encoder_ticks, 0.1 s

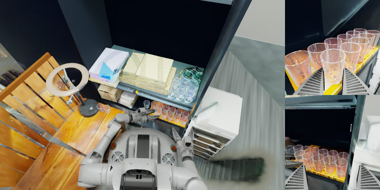R joints -143 5 9 -166 4 -25 7, 358 -268 169, 93 -2 -36, -2 -100 2, 118. L joints 61 21 25 -97 -7 22 -44, 544 -101 38, 39 -84 -38, -91 -42 0, 44. Camera -125 -29 1279, 56 4 -82, 5 -100 -1
425,2105,2150,155,2089,1766,2122,118,2742,2286,2332,948,1963,2302,1550,44

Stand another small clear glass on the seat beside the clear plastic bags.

425,2105,2150,155,2089,1766,2122,118,2748,2296,2319,910,1957,2332,1545,40
